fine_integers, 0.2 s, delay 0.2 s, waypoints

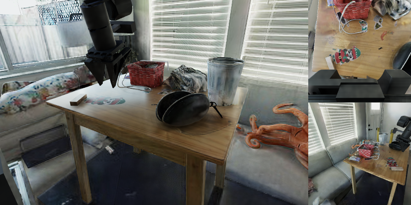R 338 13 94, 30 16 -94, 39 -92 -3, 43. Camera 105 -440 244, 62 67 -40, 73 -68 -1
33788,1330,9429,-29473,-5834,-5015,4309

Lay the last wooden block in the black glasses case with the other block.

30190,6937,9364,-28741,-7571,-6002,4810
